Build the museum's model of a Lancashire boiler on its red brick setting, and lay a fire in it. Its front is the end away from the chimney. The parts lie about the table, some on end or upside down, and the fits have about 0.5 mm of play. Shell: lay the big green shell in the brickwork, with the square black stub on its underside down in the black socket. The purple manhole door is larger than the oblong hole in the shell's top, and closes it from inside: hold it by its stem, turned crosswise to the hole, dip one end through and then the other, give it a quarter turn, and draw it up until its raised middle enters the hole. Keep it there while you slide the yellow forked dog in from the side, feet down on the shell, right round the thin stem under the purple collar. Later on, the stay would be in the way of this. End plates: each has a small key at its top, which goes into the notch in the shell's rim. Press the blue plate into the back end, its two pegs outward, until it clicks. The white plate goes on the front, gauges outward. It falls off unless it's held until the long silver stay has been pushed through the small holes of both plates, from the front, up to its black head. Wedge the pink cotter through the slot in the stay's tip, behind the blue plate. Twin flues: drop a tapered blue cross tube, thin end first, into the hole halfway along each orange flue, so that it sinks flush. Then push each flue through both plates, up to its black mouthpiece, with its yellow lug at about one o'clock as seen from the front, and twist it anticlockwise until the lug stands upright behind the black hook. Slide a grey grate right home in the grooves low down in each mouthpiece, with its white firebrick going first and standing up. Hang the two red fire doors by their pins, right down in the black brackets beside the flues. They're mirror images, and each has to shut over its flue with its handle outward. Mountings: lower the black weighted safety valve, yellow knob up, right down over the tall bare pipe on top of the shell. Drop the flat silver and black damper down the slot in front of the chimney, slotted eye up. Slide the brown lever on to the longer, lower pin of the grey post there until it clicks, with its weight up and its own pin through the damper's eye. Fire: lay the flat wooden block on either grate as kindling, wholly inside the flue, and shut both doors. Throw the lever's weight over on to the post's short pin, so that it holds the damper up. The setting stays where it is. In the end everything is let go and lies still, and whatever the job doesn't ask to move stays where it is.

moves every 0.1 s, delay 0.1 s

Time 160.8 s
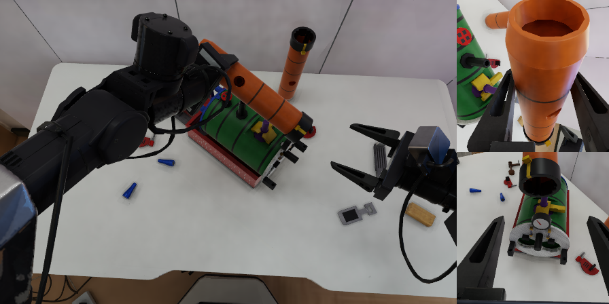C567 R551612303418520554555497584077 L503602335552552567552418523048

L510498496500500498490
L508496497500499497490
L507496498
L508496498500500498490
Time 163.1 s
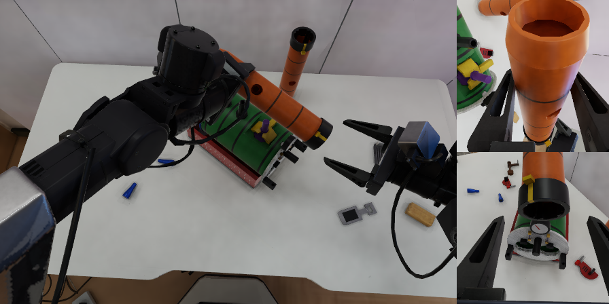C567 R548612305418521554554496584077 L509603332553552567549417526048

R490503507
R489503506
R491503505
R494502504
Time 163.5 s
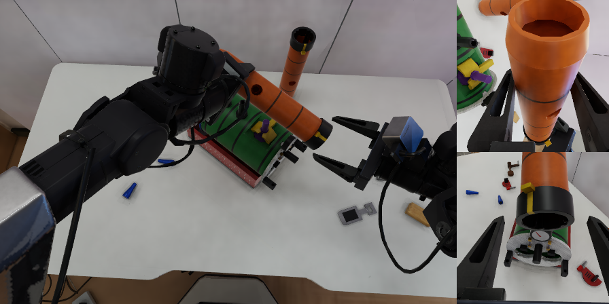C567 R544614308418521554554496584077 L509603332553552567549417526048

R495502504
R494501504
R493502504
R494502503
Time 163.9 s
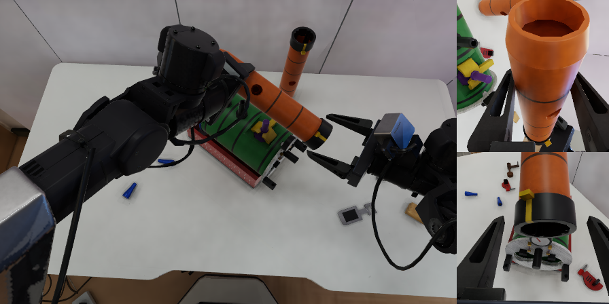C567 R542614310418521554554496584077 L509603332553552567549417526048

R497501502499499500460
R499500501499499500460
R500500501500500500460
R500501501500500500460
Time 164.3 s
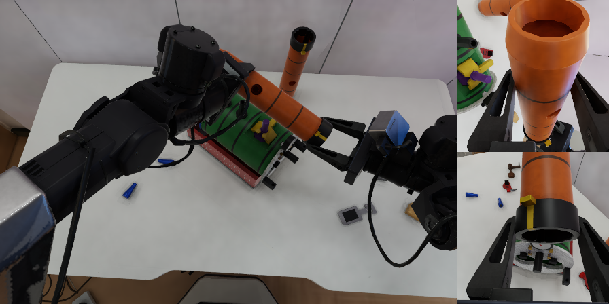C567 R540614310418521553553496585054 L509603332553552567549417526048

R500501500500500500460
R500501500500500500460
hold
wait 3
L500500500500500500516
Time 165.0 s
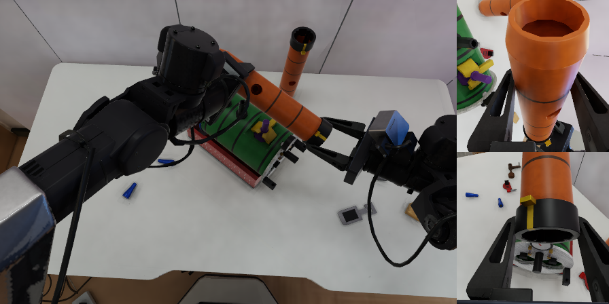C567 R540614310418521553553496585054 L509603332553552567549417526048

L500500500500500500516
L500500500500500500513
hold
R500497500 L500502500
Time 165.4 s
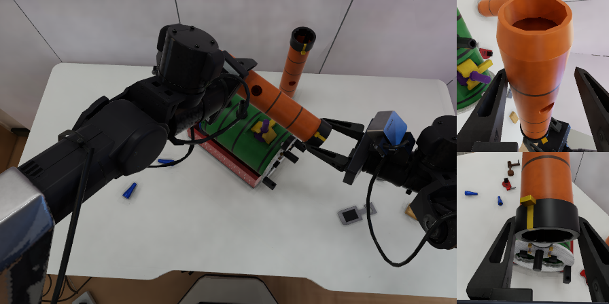C567 R541616311418522553554497584054 L509602332553552567548417526062

R500498500 L500502500
R500498500
R503498510500501498490
R505499521499502495490
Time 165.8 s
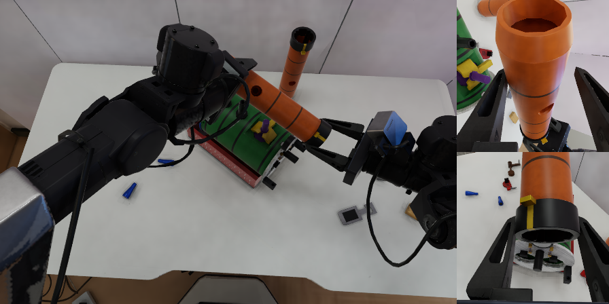C567 R540616311418522553554497584054 L509602332553552567548416526062

R506499522498503496490 L490497490498499501500
R507499518498503497490 L480493479496498501500
R506500510 L483490483
R509494508499503501490 L482505490494496502481
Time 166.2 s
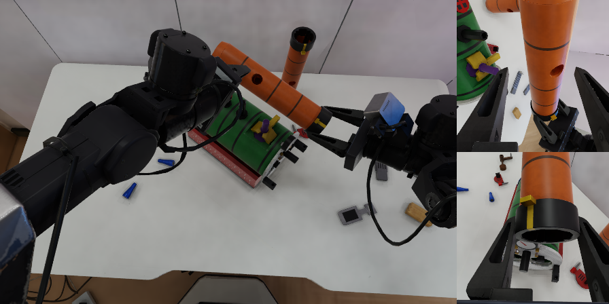C567 R542615317420527554555497584054 L506602328552554566549418529062

R514490508498505503490 L479525494488493505481
R513491507499505502490 L482527496489494505489
R518485510499506503490 L484526499490494505500
R525481513497508505490 L482531498487492506500
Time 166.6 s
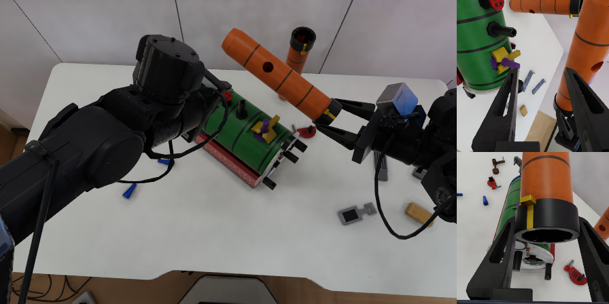C567 R546612319422526557559500581054 L499606324545564562550424541044

R524482512499508504490 L485528500489493505500
R524481512499508504490 L487525501490494505500
R527480514498509505490 L485526500489493505500
R528479514499509504490 L485527500490493505500
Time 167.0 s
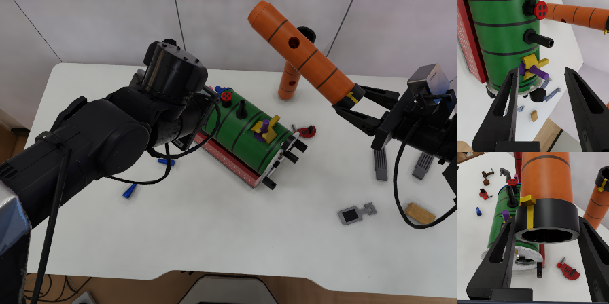C567 R555605324427524564567507574054 L494617324535576555551435557044

R522484506497506504490 L484531500489492506500
R515490498495504504490 L482534499487491507500
R510495496497503502490 L485526500490493505500
R502502484496501501490 L486525501491494505500
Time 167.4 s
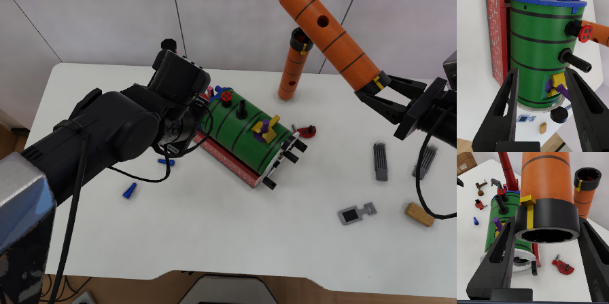C567 R562600325431523568572513568054 L488628323523586546549449571044

R496510472492499502490 L485526500490493506500
R494512469491498502490 L485526500491493506500
R493512469491498502490 L486528500491493506500
R493512466491498502490 L485527499490492506500
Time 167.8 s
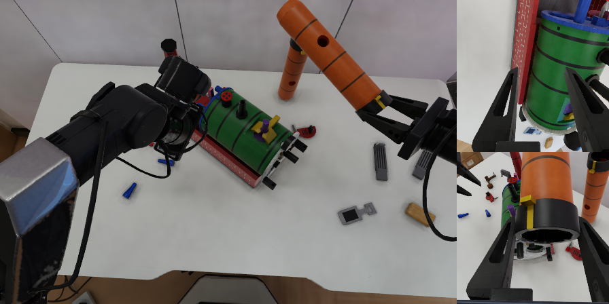C567 R561603316430527566571521567054 L483637323513592537545461580044

R491513464490498501490 L485527500490492506500
R492513464490498501490 L484528500490492506500
R492513464490497502490 L484528499490492506500
R492513464490497502490 L484528499491492506500
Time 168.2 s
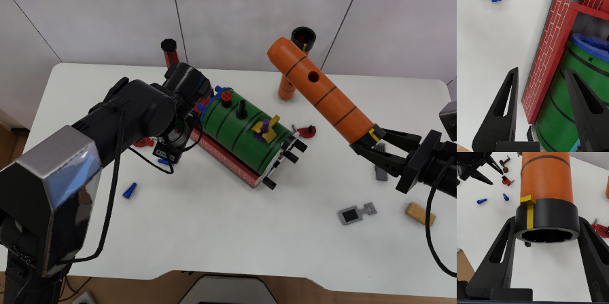C567 R558608302427534560569531566054 L477647322502597525539476589044

R492514464490497502490 L485529500491493507500
R492514463490497502490 L484530499490493507500
R492514465491497502490 L485530499490492507500
R495508478494498501490 L489519500494495504500
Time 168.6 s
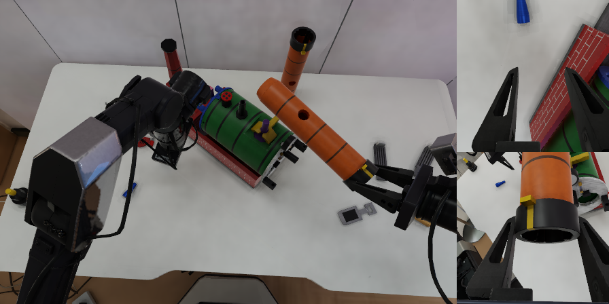C567 R554613289424539552565541564054 L472658321492599513531490595044

R495507482495498501490 L494513501497498502500
R495507481495498501490 L495510501499498502500
R495508479494498501490 L495510501
R496507482495498501490 L495510500498498502500
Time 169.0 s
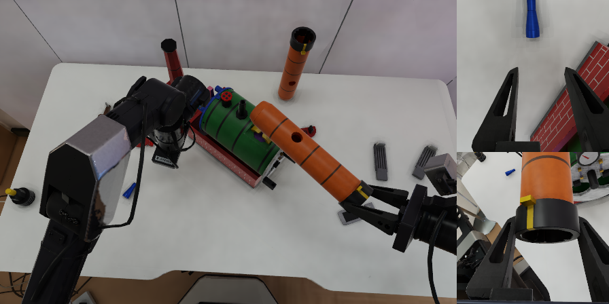C567 R552616281422541548563546562054 L469663322488599509528495596044

R497505487496499501490 L495508499498498501500
R498503492 L496509500498499501500
R499502497 L495509500
L495509500498498502500
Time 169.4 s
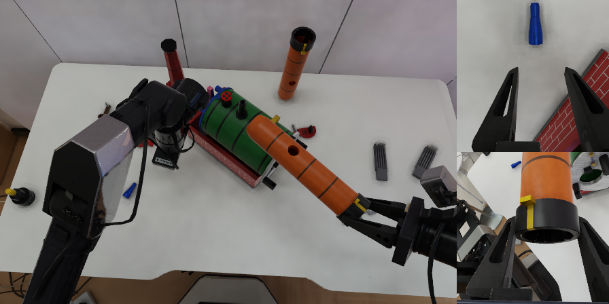C567 R551617277422542546562549561054 L468665321487599507527497596044

L495509499498498502500
L496510500
L496508500499499501500
L496505500
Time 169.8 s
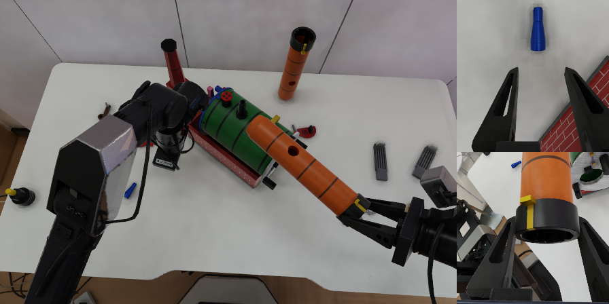C567 R551617277421542546562549561054 L468668321485599505525499597044

L497503500
L497502500
L498502500
L498502500
L498502500
L498501500
hold
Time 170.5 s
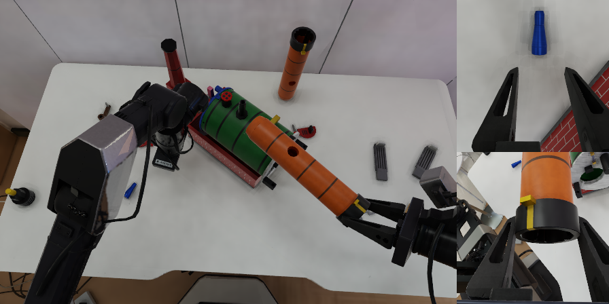C567 R551617277421542545562550561054 L467669321485599504525500597044

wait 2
L498508500
L497516501
L496520500
L496520500
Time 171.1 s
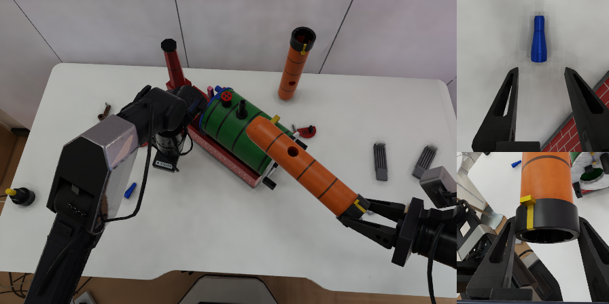C567 R551617277421542545562550561054 L466673322485599505524499597044

L496517499
L497513499
L499507500
L500503500
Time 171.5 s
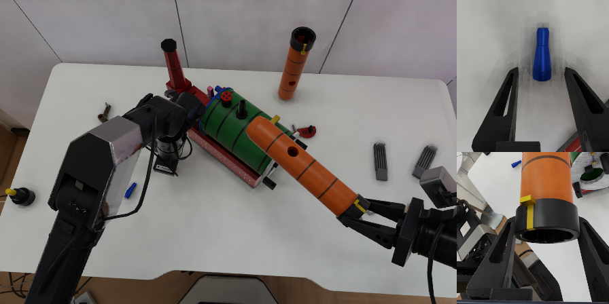C567 R551617277421542545562550561054 L465679322485599504524500597044

L500500500499500501460
L500499500500500501460
L501500500500500500471
L501499500500500499485
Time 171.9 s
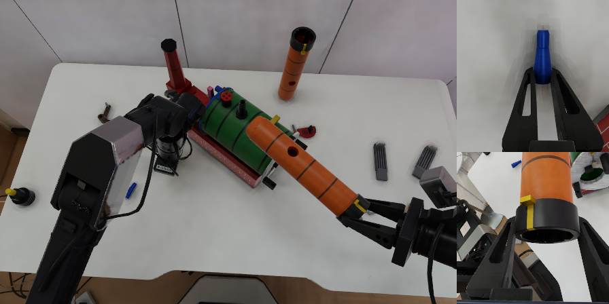C567 R551617277421542545562550561054 L465680322484599504524500597016

L501499500500500500485
L500500500500500500485
L503486499501500498490
L506472498501499496490
L514458498503496490490
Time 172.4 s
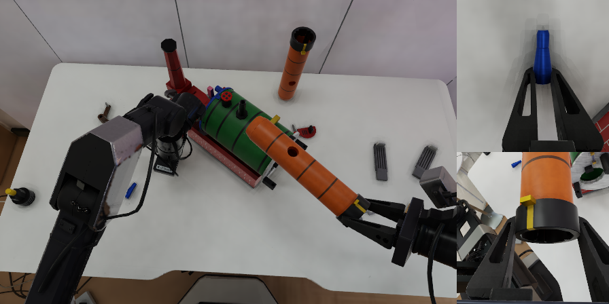C567 R551617277421542545562550561054 L465678321485599503524501597016

L521452498505494484490
L523450495505494482490
L523452494504494482490
L524453494503494482490
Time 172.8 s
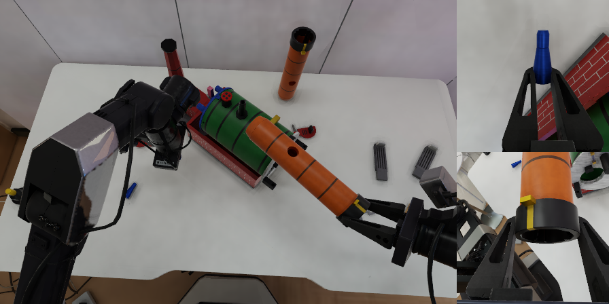C567 R551617277421542545562550561054 L472663319503600505516494599016

L524454493503495481490
L525453492503496481490
L525452492502497481490
L527452492502498481490
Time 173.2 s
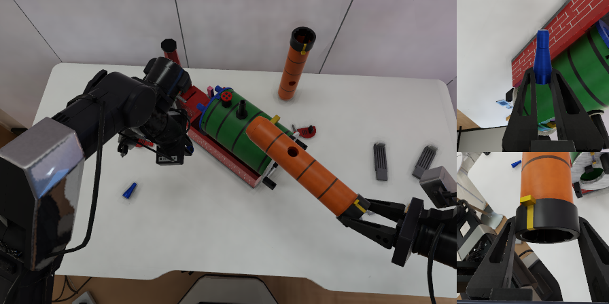C567 R551617277421542545562550561054 L483643316532594508504490599016

L526452493502498481490
L527451492501500480490
L528451492501501480490
L528453492500502480490
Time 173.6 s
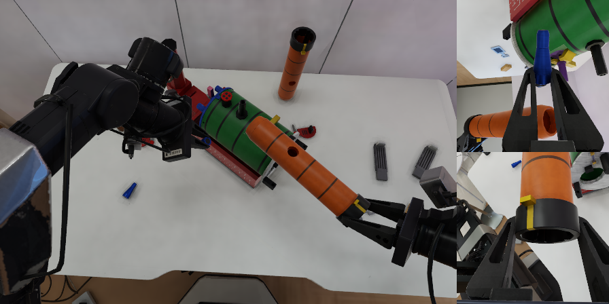C567 R551617277421542545562550561054 L493625312556582508498491600016

L529454491500503480490
L529458492499504481490
L531460491499506482490
L532465491498507482490
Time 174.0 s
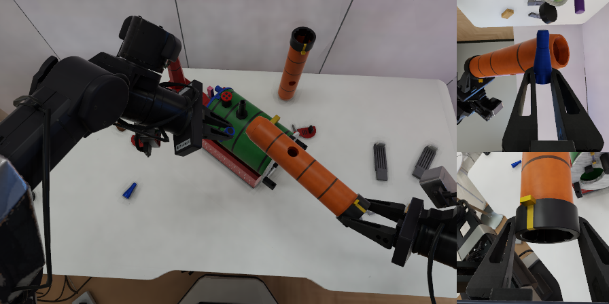C567 R551617277421542545562550561054 L505608309577564503500495600016

L533471490498509482490
L534483490497510484490
L532492491497510487490
L523498493498507492490
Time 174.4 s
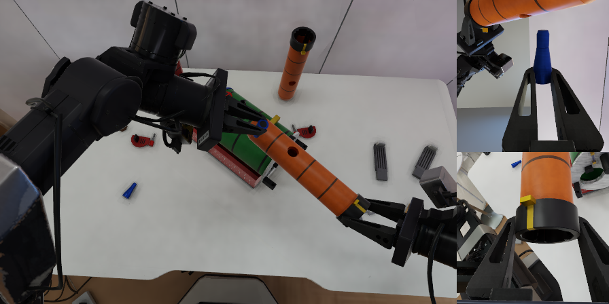C567 R551617277421542545562550561054 L517597304590542490511499599016

L519502495498506494490
L518501494498507494490
L517502494498507494490
L515503496498505495490
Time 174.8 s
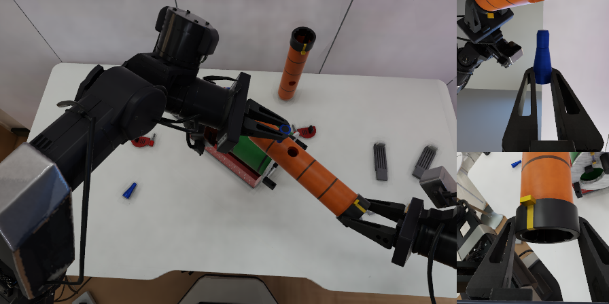C567 R551617277421542545562550561054 L524596302592534482519500598016

L511501497499503497490
L507504497500503498490
L505506498
L505508498499502499490
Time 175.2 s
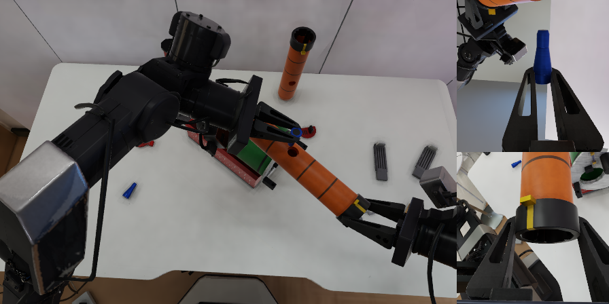C567 R551617277421542545562550561054 L528597301593529477524500597016

L505509497
L505509498499502499490
L503505498
L502502499
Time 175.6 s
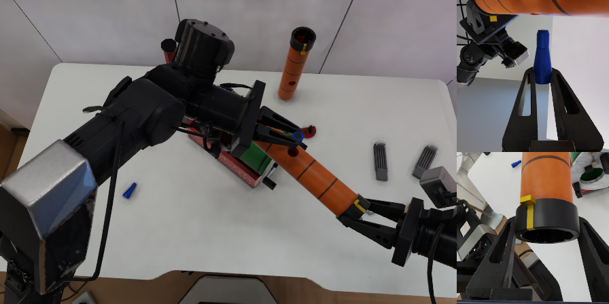C567 R551617277421542545562550561054 L529600301593527475526501596016

L502501499
L501501499
L501501498
L502500498
hold
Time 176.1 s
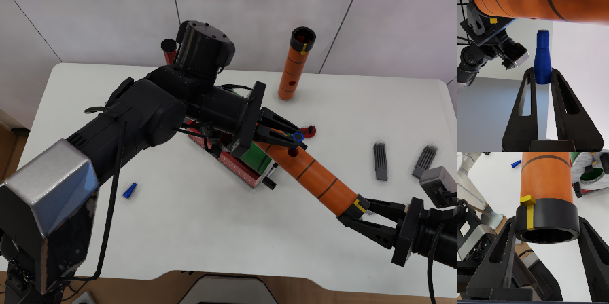C567 R551617277421542545562550561054 L529600301593527474527501596016

hold
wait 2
L500504500501500499490
L500508500
L499512499
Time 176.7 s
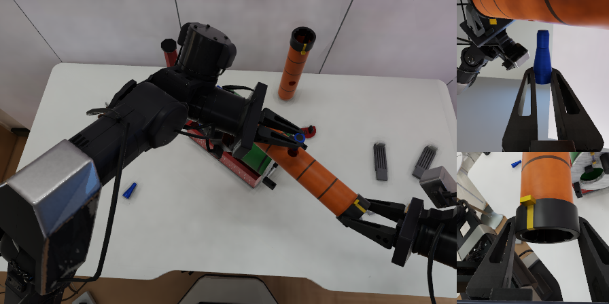C567 R551617277421542545562550561054 L530601301593527474527500596016

L499508499
L499506499501500499490
L499503499
L499504499
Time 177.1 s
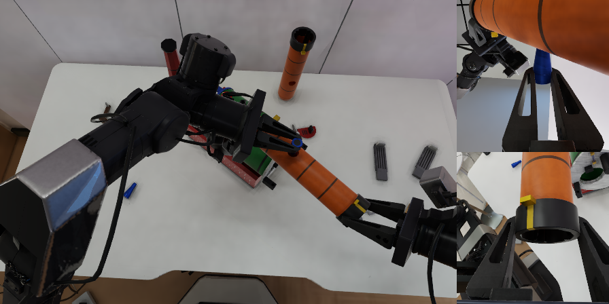C567 R551617277421542545562550561054 L530605301593526474527499596016

L499504499
L499506499
L499504500
hold
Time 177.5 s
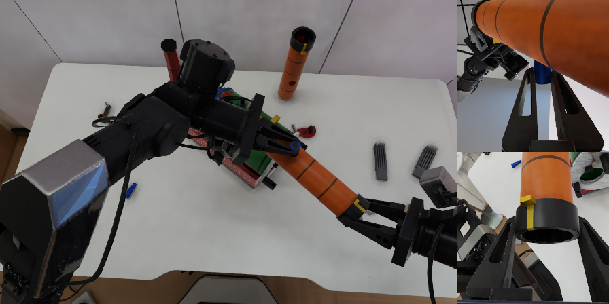C567 R551617277421542545562550561054 L530608301593526474527499596016

hold
L500500500500500500514
L500500500500500500514
L500500500500500500511
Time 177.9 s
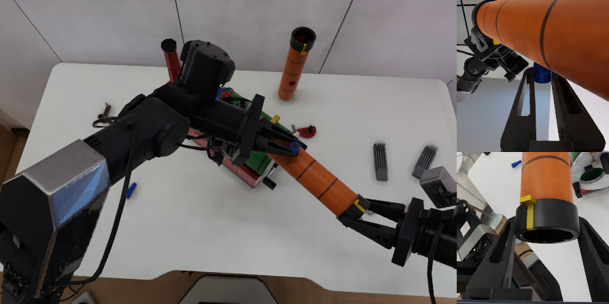C567 R551617277421542545562550561054 L530608301593526474527499596018

hold
hold
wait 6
R509506495498497497490 L485496503504500499500
R519512491496495493490 L471493505508501498500
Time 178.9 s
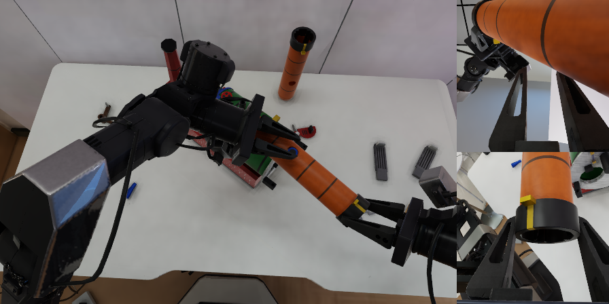C567 R551618276421543544561549562054 L529608300593526474528498596029

R516508497495499496490 L476493507505499498500
R518510496494499499490 L482496506508498498540
R523515489494495499490 L484500500513500497540
R522516491491498500490 L485500500511500497540
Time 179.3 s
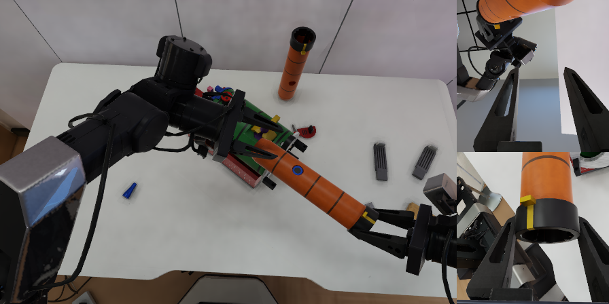C567 R558623272421550536560548564054 L522606302594525476528485595052

R520516491489501503490 L485498502511500497537
R521519486489500505490 L485500501513500497524
R520520485488501505490 L486500502512499498510
R516518490489503506490 L484500501514499498500
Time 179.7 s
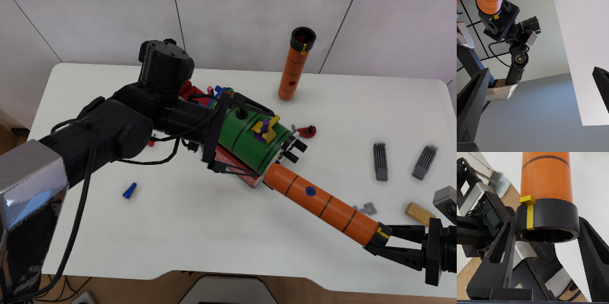C567 R565630266419552527556557559054 L516606302595525479528468590096

R513517492491504506490 L482500501518500497500
R512518491491504507490 L480501501519500497500
R512518491491504507490 L479501501519499497500
R513519494492506507490 L480501501519499497500
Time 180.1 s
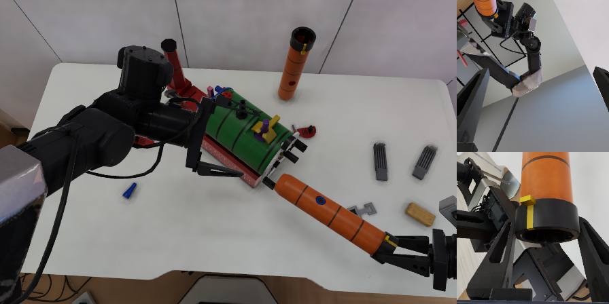C567 R571637263416549525554566552054 L510607302596524484527445579097

R514520498494507507490 L480501501519499498500
R514521500496508507490 L481501501519499498500
R515521500497508507490 L481501500519499498500
R512521501497506508490 L480502500519499499500
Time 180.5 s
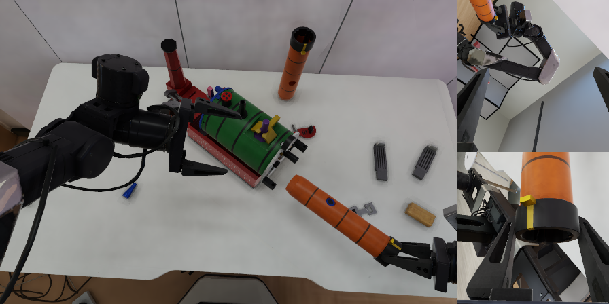C567 R576645263415544529552573544054 L503607302597523491524424560097

R509521504498505509490 L480502500519498499500
R507522506498504509490 L481501501519498499500
R508522506498503508490 L481501500519498500500
R501518506498500508490 L481501500519498500500
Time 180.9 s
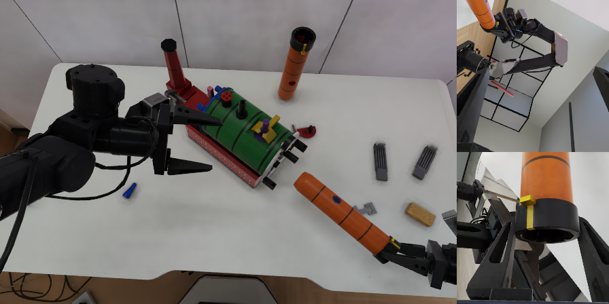C567 R579653264413536533548578541054 L497608302597522497522411539097

R494513507498497509490 L481501500519498500500
R490511506498494508490 L481502500519498501500
R488512506498493508490 L481502500519498501500
R493507504499496506490 L482501501519498501500
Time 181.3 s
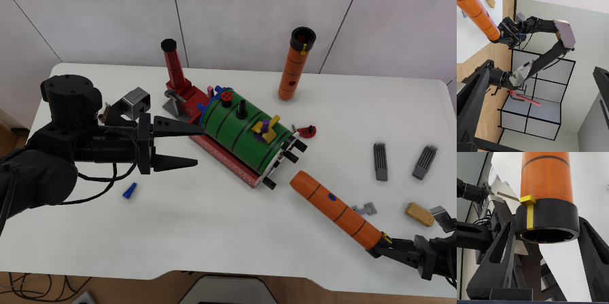C567 R579660268408527530537582542054 L490608301598521505521403509097

R497502501498499503490 L482501500519498502500
L481502500519498502500
R500498499 L481501500520497502500
L481502500519497503500
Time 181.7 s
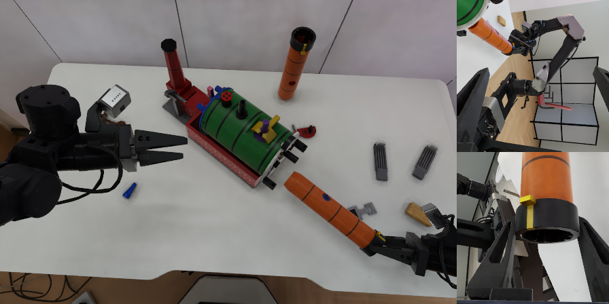C567 R577661268407524527534584543054 L484609301597520511522404485097

L482502500519497503500
L482501501519497503500
L481502500519497504500
L481502500518497504500
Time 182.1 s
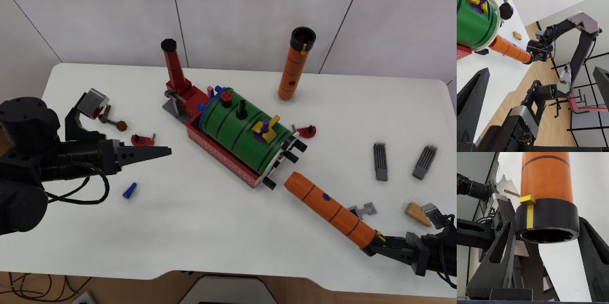C567 R577661268407524527533584543054 L477609301596519520526414456097

L481501500518496504500
L482502500518496505500
L482502499519496506500
L482501500518496506500
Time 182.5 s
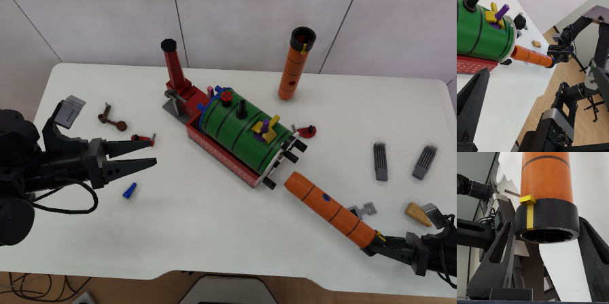C567 R577661268407523527533584543054 L471610301595518527531428438097

L481501500518496506500
L481502500518496506500
L481502499518496507500
L482502499517496507500
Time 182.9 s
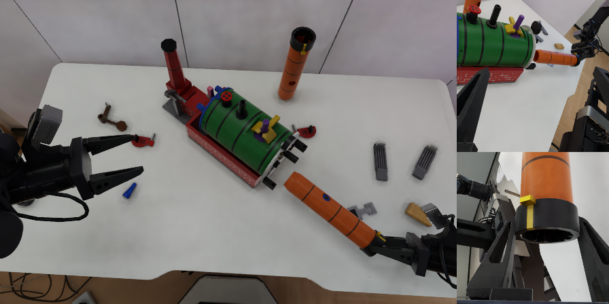C567 R577661268406523527533584543054 L464611301592516537540454421097

L482501500517496507500
L488501500510497504500
L489501500508497504500
L489501500511497506500
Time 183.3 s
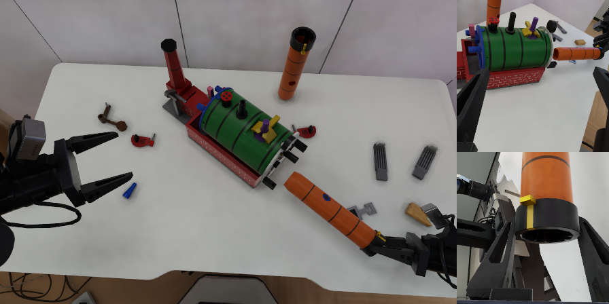C567 R577661268407523527533584543054 L458611300589515543546473415097

L488501500511497505500
L492500500506498503500
L493501501505498503500
L492500501507498504500
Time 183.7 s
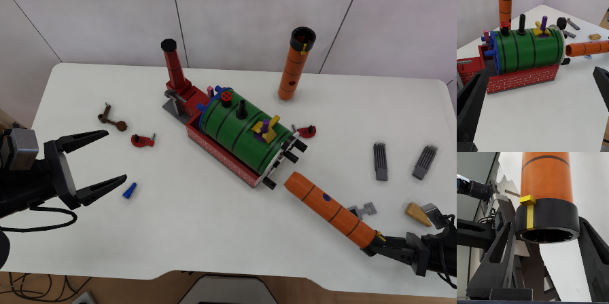C567 R577661268407523527533584543054 L455612300587515547549487414097

L491501500508497504500
L491501500508497504500
L493501500506498503500
L495500500502499502500
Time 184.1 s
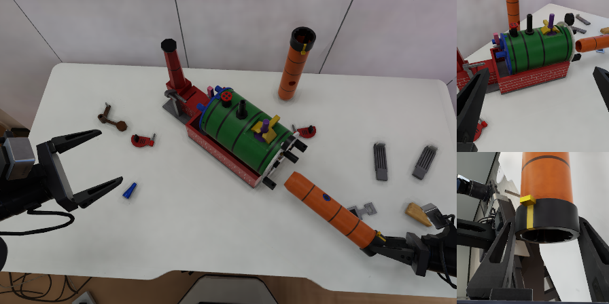C567 R577661268407523527533584543054 L453612300586514550551497414097

L497500500
L498499501
L499498501
L498499501
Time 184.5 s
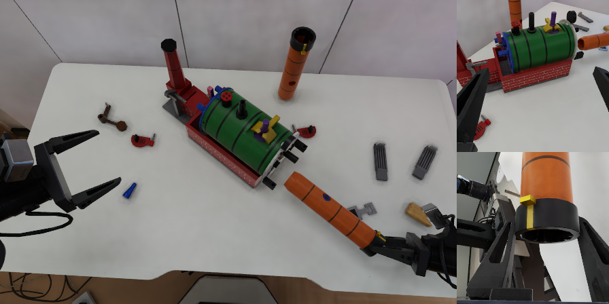C567 R577661268407523527533584543054 L452612300585514551551500414097

L499499501
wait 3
R497500503499500499490
R495499505498499497490
R493499506500498497490
